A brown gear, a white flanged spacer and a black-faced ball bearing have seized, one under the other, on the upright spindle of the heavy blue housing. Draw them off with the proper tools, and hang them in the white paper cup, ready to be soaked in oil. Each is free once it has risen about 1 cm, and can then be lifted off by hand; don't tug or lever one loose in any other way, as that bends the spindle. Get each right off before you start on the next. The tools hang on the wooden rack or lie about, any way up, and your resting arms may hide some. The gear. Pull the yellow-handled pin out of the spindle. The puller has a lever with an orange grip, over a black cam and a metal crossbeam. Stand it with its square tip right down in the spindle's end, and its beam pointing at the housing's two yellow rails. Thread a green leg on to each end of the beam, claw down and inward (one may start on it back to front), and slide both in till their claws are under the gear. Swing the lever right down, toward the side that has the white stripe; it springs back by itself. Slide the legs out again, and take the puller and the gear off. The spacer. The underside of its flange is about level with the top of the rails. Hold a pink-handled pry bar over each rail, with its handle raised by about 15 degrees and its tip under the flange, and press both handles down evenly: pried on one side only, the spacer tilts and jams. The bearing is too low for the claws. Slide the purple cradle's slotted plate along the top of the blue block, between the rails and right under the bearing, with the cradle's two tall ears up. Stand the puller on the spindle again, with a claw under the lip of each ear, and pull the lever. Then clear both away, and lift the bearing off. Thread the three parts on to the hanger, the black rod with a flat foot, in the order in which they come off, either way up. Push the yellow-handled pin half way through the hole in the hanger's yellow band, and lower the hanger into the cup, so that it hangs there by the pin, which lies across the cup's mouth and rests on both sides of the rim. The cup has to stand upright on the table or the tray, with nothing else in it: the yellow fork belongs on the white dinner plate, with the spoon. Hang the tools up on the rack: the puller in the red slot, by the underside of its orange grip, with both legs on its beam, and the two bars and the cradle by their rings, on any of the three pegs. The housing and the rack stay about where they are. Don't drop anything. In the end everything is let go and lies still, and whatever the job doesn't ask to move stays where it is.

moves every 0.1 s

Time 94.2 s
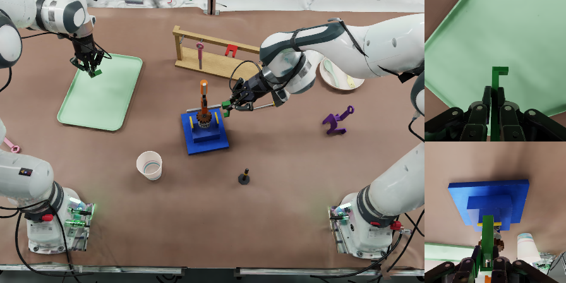C564 R517731396429569486519500402017e615606336 L388747440497596471576521561008e377615361

R498501500 L561470422480514483492
R498501500 L560470422479514483492
R498501500 L559470423479514484492
R498501500 L558471424480514484492
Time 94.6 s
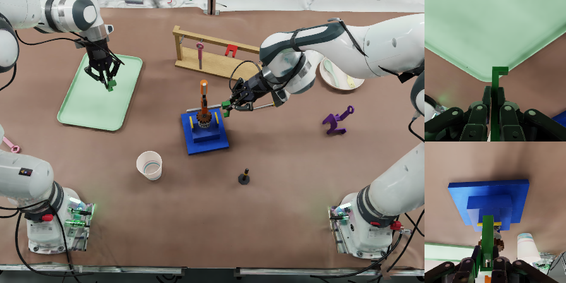C564 R517731396429569486519500402017e615606336 L406741423508588454586517547008e378613357

R498501500 L558471425480514484492
L556472427481514484492
L555472429481514485492
L547475436483513487492
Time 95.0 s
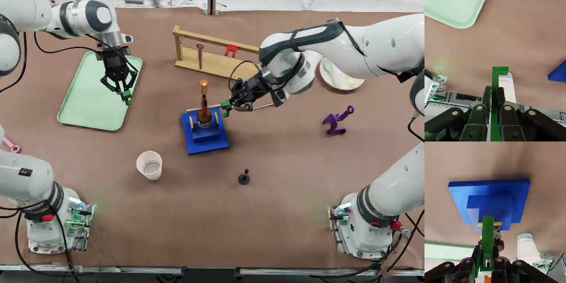C564 R516731396429569486520500402017e615607336 L428733402516573434595507531008e381613356

L541479442484512489492
L530485453487509492492
L522489461489508494492
L511494473492505497492
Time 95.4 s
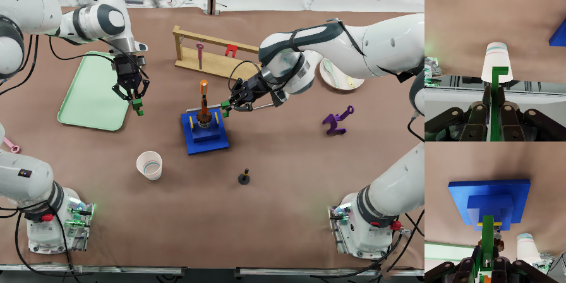C564 R516731396429569486520501402017e615607336 L439728390517564425597500522008e383613356

L502496482495503499492
L497497488496502501492
L495496489497502501492
L495496490497502501492
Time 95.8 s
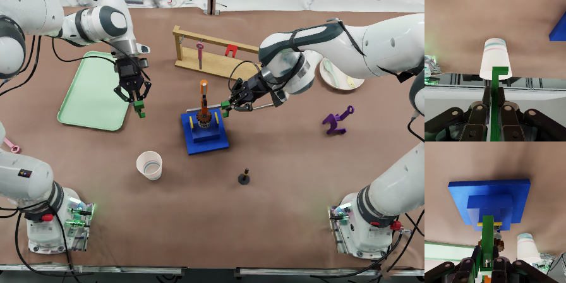C564 R516731396429569486520501402017e615607336 L440728389518562424598499521008e383613357

L495496490497502502492
L495496490497502502492
L495496490497501502492
L495496490497501502492
L495496490497501502492
L495496490497501502492
L495496490497501502492
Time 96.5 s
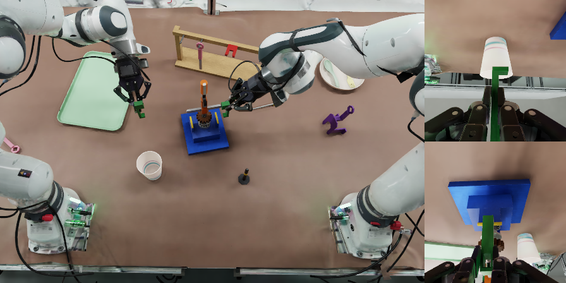C564 R516731396429569486520501402017e615607336 L440728388517562423598499521008e383613357

L496497492498501502492
L496499494
L497500496
L497500496
L497500497
L497500497
L497500497
L497500497
L497500497
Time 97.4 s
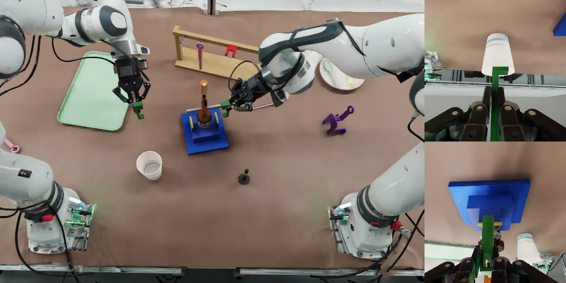C564 R516731396429569486520501402017e615607336 L440727387517560422598499520008e383613357

L498500497
L498500497
L498500498
L498499499
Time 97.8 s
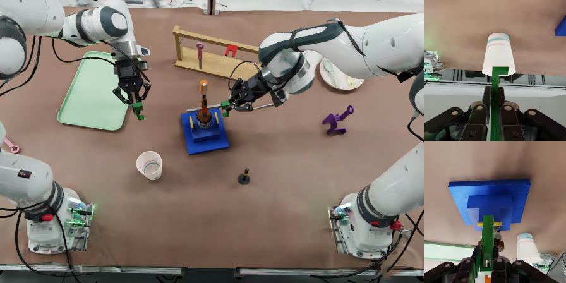C564 R516731396429569486520501402017e615607336 L439728386516560422598500520008e384613357

L498499499
L498499500
L498499500
L498499500
L498499500
L498499500
L498499500
L498499500
R500500500 L498499500
R498500500 L498499500
R497500499 L498499499
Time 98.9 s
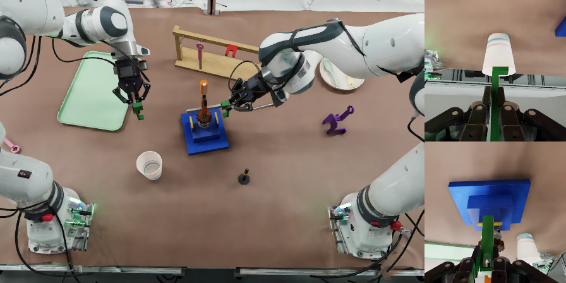C564 R516731396429569486520501402017e615607336 L439728386516560422598501521008e384613357

R496500499
R493500498
R490500498
R490500498
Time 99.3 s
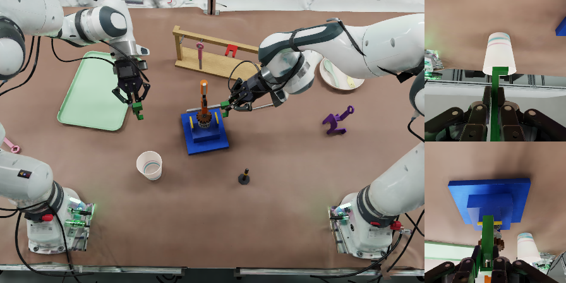C564 R516731396429569486520501402017e615607336 L439727386516561422598501521008e384613356

R488501497
R487502497
R487502497
R486503497
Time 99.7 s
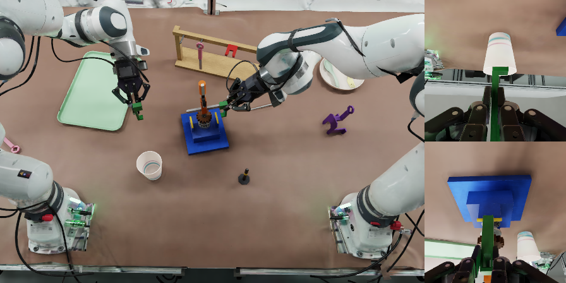C564 R514730396429569486520501402017e614607336 L439727386516561422598501520008e384613356

R485504497
R485505498
R483505497
R482504497
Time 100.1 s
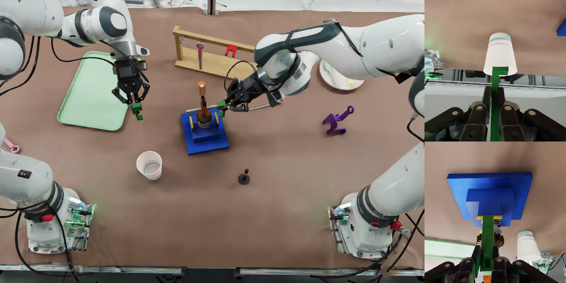C564 R512730395429569487521502402017e614607336 L439727386516561422598501520008e384613356

R483504497
R483504497
R482504497
R483504497
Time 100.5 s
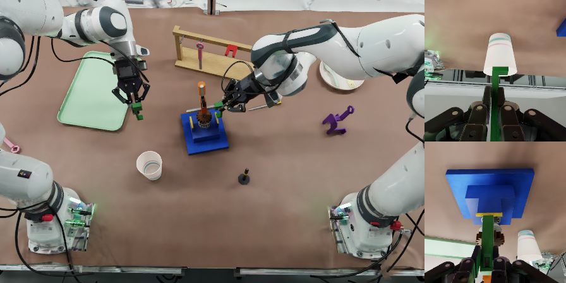C564 R510730395429569487521503402017e613607337 L439727386516561422598501520008e384613356

R482504497
R482504497
R483504497498502500490
R483504497498502500490
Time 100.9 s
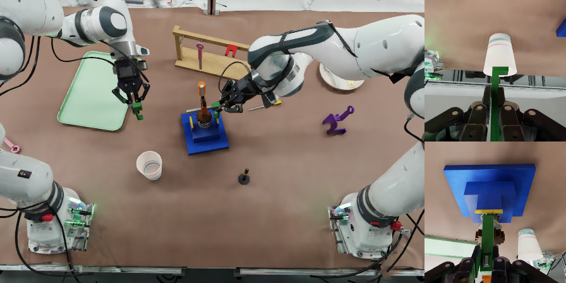C564 R508730394429569487521503402017e612608338 L439727386516561422598501520008e384613356

R482504497
R483504497
R485504497
R487503498
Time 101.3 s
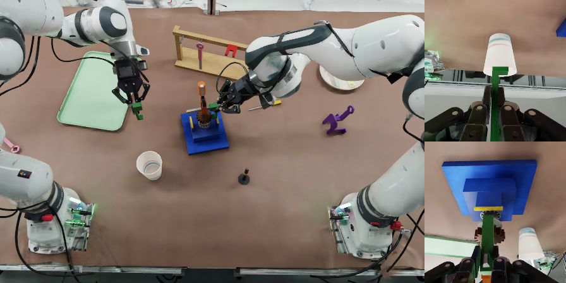C564 R506730394428569487520503402017e611608338 L439727386516561422598501520008e384613356

R489503498
R490503499
R490503498
R490503498
R490503498
R490503498
R490503498
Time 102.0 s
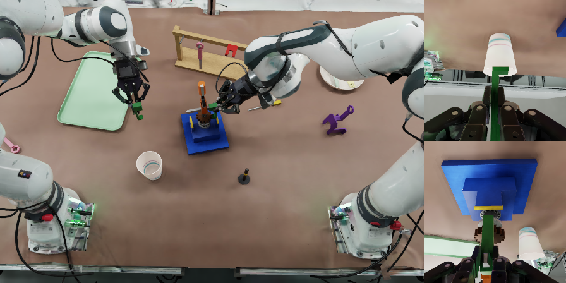C564 R505730394428569487520502402017e611608339 L439727386516561422598501520008e384613356

R491503499
R494503499
R497503500
R499502500
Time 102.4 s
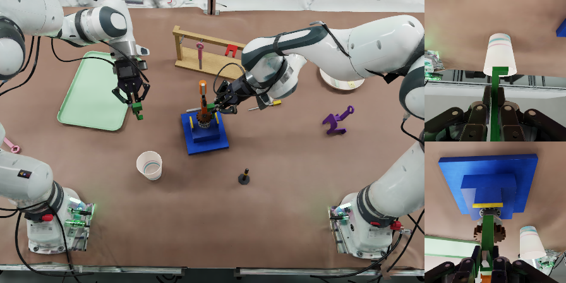C564 R503731394429569487519501402017e610609339 L439727386516561422598501520008e384613356

hold
hold
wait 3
R499502500499500500529 L514505500
R499502500499499500529 L528510500
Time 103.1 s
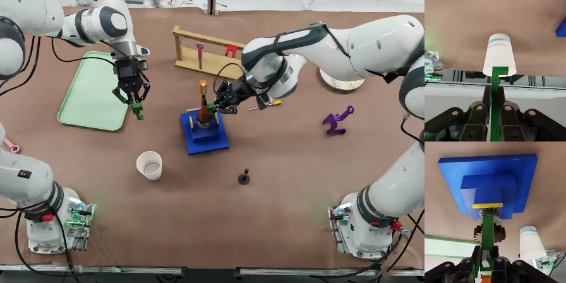C564 R503731394429569487519501402021e610609339 L440728386515562423598501520008e384613356

R499501500499499500529 L548518499501500499492
R500501500500499500520 L565525498
R503501500500499500507 L572526499499499498492
R504500500 L571526502498499498492
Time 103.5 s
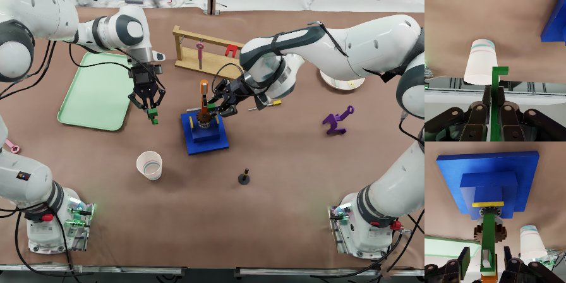C564 R502731394428568486519500402046e609610340 L454733384514565425598500518008e388615358

R505499499 L562520506497498498492
R505499500 L553514510496497498492
R505499499 L545508512496497498492
R505499499 L540504513496497498492
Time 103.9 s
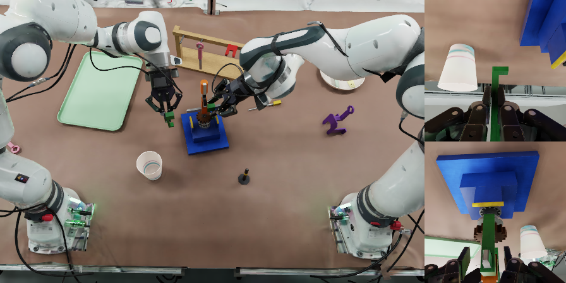C564 R502731394428568486519500402046e609610340 L466737384513565425599499517008e394620363

R505499499 L531502511496497498492
R505499499 L524501508496497498492
R505499499 L517501505496497499492
R505499499 L513501503496497499492
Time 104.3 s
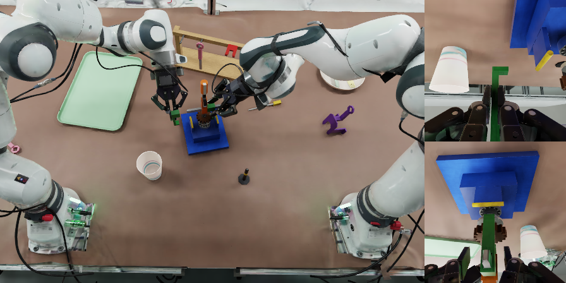C564 R502731394428568486519500402046e609610340 L470737386514566426598499517008e395622365

R505499499 L512501502496497499492
R505499499 L512501502496497499492
R505499499 L512501502496497499492
R505499499 L512501502496497499492
R505499499 L512501502496497499492
R505499499 L512501502496497499492
R504498499 L510501502496498499492
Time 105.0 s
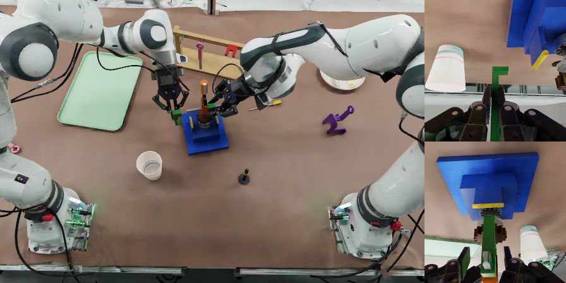C564 R502732394428568486519500402046e609610340 L472737386516564425598499519008e395623365

R503498499 L507501501497499499492
R503497499 L503501500
R502497499
R502497498 L500497500
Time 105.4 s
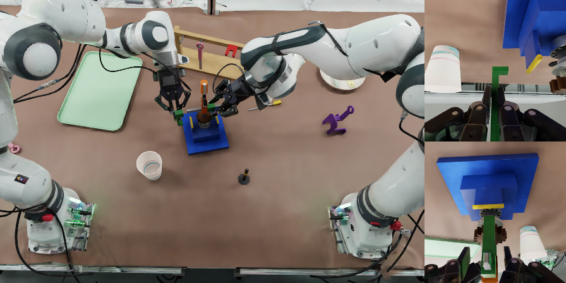C564 R503732394428568486519500402046e609610341 L473739386517563424598498520008e396625367

R502497498 L499496500
R502497498 L499496499
R502497499 L499497499
R502497499 L499497498
R502497499 L499497498
R502498499 L499497498
R501498499 L498497499
R501498499 L498497499
L498497499
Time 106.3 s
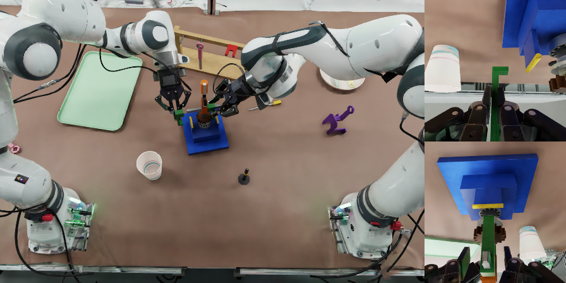C564 R503731394428568486520501402046e610609340 L474738386517563424598498520008e396625367

L498497500
L498498500
L498498500
L498498500
L498498500
L498498500
L499498500
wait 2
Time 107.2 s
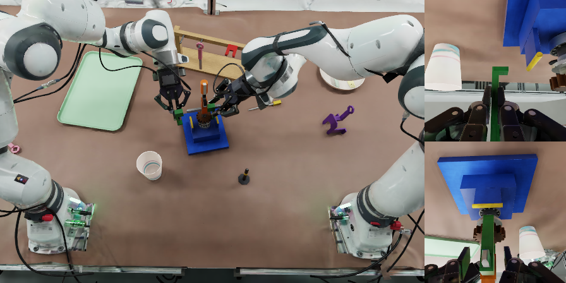C564 R503731394428569486520501402046e610609340 L473738387517563424598498520008e396625367

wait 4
L502499500499501501492
L504499501
L507499502499502502492
L508500503499502503492
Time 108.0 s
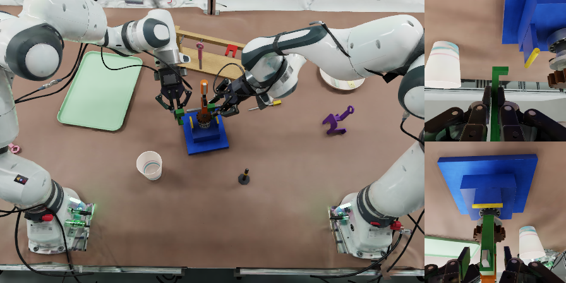C564 R503731394428568486520501402046e610609340 L474737386516562423598499519008e397625367

L506501503499501503492
L503503503
L499504503
L497503503
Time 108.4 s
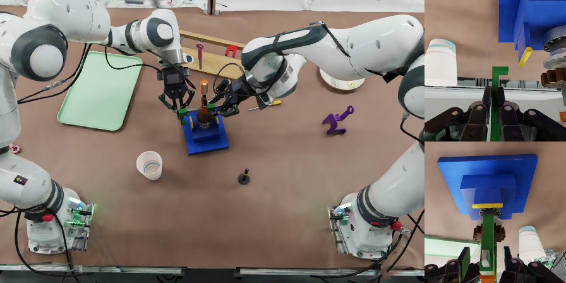C564 R503731394428568486520501402046e610609340 L477737386515561422598500519008e398627368

L496503502
L497502502
L497502502
L497502501
L497502501
L497502501
L497502501
L497502501
L497502501
L497502501
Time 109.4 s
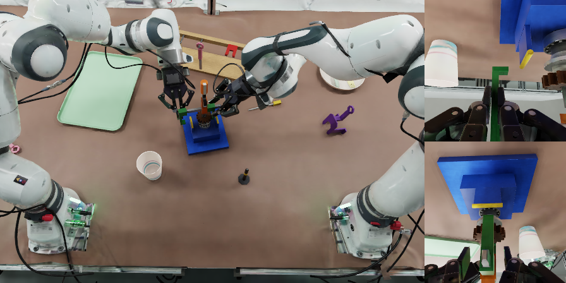C564 R503731394428568486520501402046e610609340 L476737387514561422598501519008e398627368

L498501501
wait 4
L502500499
L503499499
L504499500
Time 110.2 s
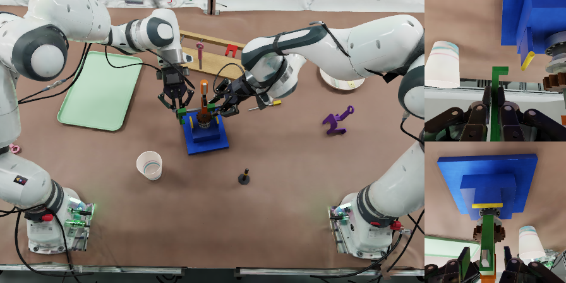C564 R503731394428568486520501402046e610609340 L476737387514562423598502519008e399627368

L505499500
L507500500
L509500500
L510500501
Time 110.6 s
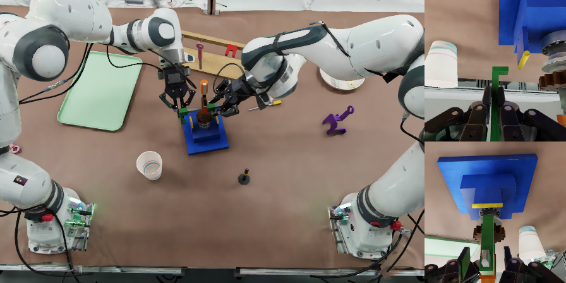C564 R503731394428568486520501402046e610609340 L477737387513562423598502519008e399628368

L511500501
L510500502
L510501502
L510501502
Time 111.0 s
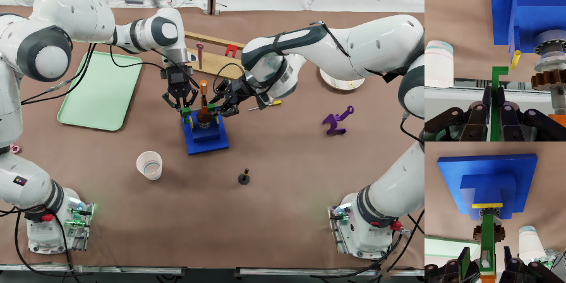C564 R503731394428568486520501402046e610609340 L480737388513562423598502518008e400629369

L509500501
L510500501
L511500502
L510500502
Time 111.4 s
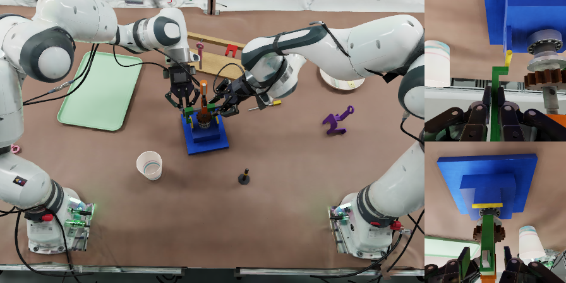C564 R503731394428568486520501402046e610609340 L482737388513562423598502518008e401630370

L510501502
L510501502
L509501502
L507501501
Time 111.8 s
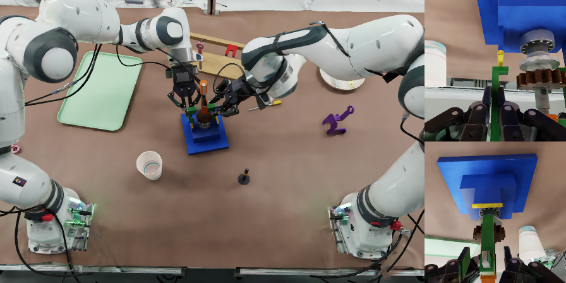C564 R503731394428568486520501402046e610609340 L484737389513562422598502518008e402632370

L505501501
L503501500
L502501500
L502501500
L502501500
L502500500
L502501500
L502501500
L502501500
L502501500
L502501500
L502501500
hold
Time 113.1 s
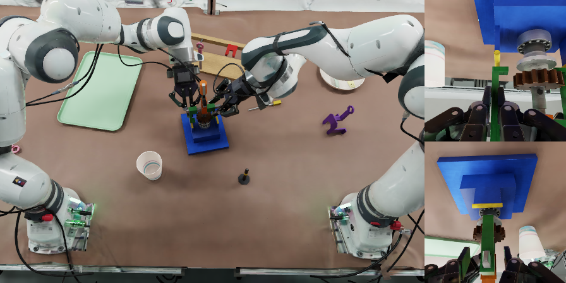C564 R503731394428568486520501402046e610609340 L485737389513562422598502518008e403632371

hold
hold
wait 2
L500500500500500499514
L500500500500500499513
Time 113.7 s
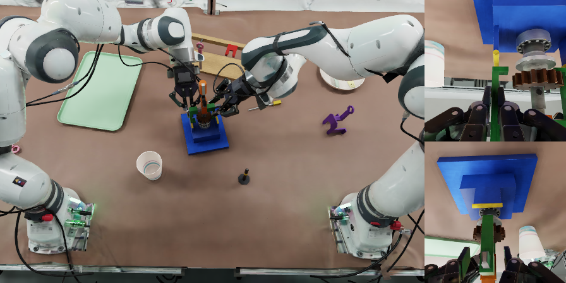C564 R503731394428568486520501402046e610609340 L485737389513562422598502518012e403632371

L500500500500500499513
hold
hold
hold
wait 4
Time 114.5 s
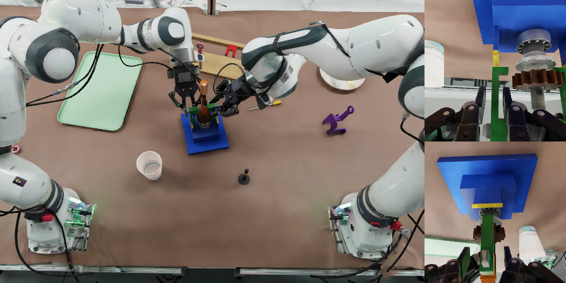C564 R503731394428568486520501402046e610609340 L485737389513561422598502518021e403633371

hold
L498493509
L496486518
L492478527502503499500
